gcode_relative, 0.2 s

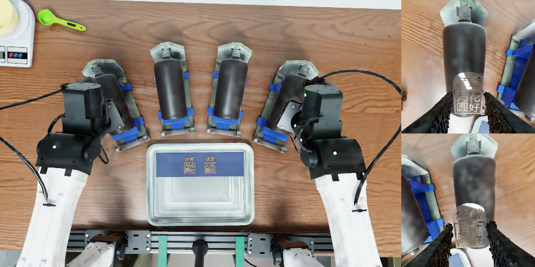R 399 -231 185, 45 -8 -89, -31 -95 -7, 35. L 383 248 177, 40 13 -91, 36 -93 3, 35. Camera 301 6 851, 4 0 -100, 3 -100 0

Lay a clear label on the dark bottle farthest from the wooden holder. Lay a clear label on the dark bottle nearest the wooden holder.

T1 G91 G1 X1.9 Y-2.5 Z-4.9 A0.1 B-0.1 C-0.5 S32.1
T2 G91 G1 X1.6 Y2.7 Z-5.7 A-0.2 B0.6 C0.4 S32.2
